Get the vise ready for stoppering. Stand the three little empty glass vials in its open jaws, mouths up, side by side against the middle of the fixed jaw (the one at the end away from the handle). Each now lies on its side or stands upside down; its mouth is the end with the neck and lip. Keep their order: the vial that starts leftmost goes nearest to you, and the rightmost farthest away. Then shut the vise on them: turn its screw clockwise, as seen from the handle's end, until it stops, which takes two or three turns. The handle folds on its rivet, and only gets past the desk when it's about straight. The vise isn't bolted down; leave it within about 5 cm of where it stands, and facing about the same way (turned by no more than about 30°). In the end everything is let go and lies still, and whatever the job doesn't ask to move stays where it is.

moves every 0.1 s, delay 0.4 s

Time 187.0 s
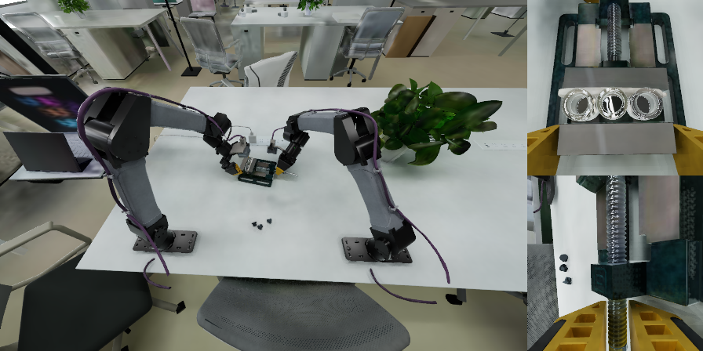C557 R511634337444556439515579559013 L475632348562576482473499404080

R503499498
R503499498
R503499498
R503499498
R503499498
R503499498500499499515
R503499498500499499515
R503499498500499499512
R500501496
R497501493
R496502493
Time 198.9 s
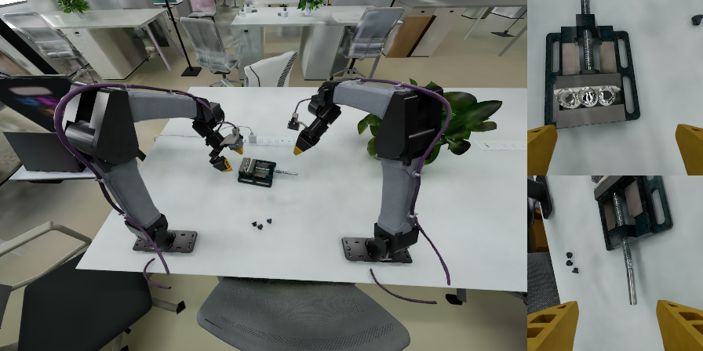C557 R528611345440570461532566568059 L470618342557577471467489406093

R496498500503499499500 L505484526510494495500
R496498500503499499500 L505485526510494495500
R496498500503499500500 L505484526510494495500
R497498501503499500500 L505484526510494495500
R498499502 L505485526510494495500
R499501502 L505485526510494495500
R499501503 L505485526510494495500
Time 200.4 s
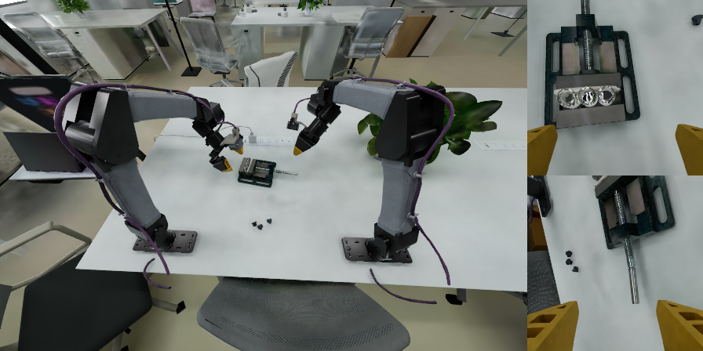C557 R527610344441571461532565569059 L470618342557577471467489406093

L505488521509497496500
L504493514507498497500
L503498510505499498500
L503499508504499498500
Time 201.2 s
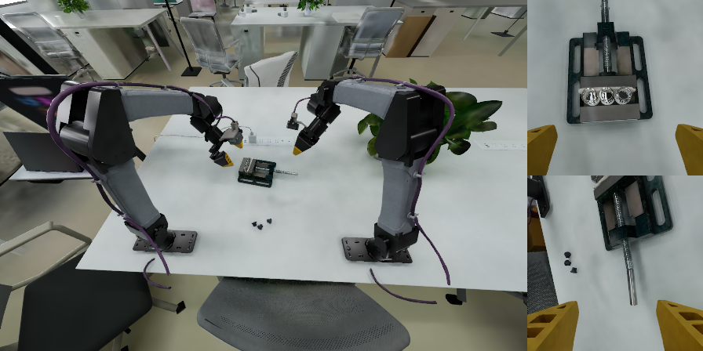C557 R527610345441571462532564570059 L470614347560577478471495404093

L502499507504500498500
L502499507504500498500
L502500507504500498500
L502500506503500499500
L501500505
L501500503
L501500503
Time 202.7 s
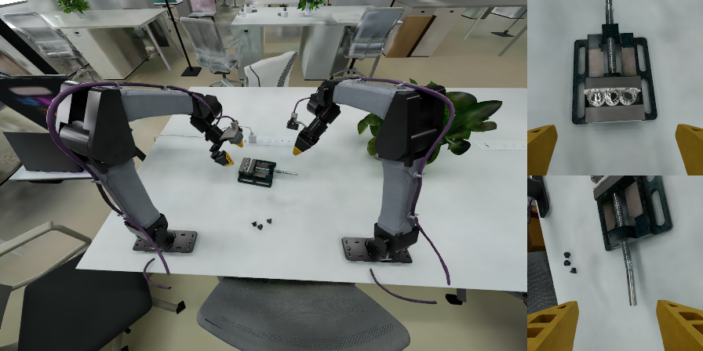C557 R527610345441571462532564570059 L471614348561576480471498404093

hold
hold
hold
hold
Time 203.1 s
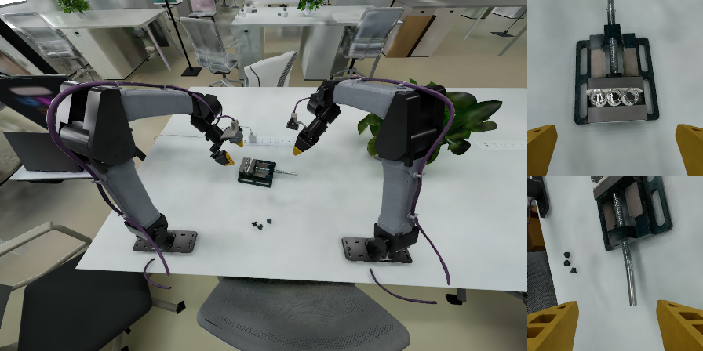C557 R527610345441571462532564570059 L471614349562576480471499404093

hold
hold
hold
hold
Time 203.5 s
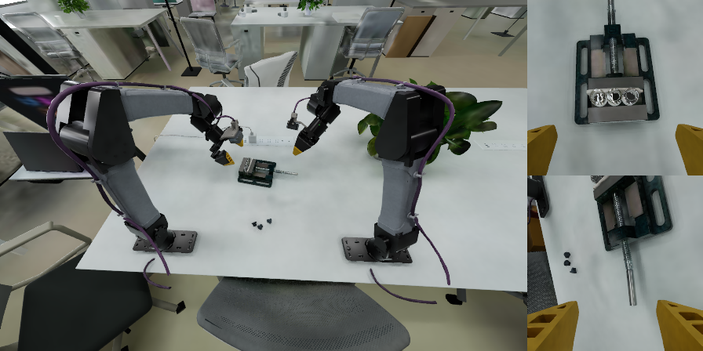C557 R527610345441571462532564570059 L471614349562576480471499404093

hold
hold
hold
hold
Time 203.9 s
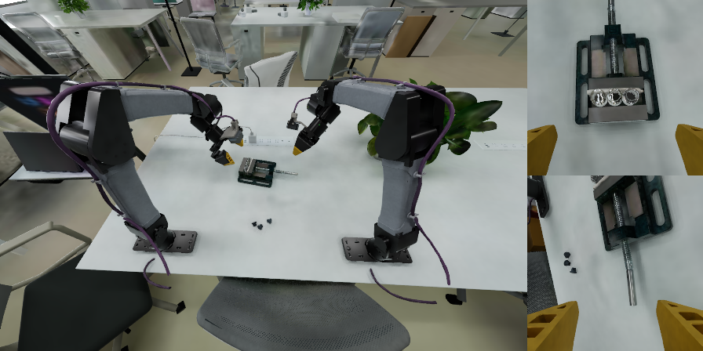C557 R527610345441571462532564570059 L471614349562576481471499404093

done
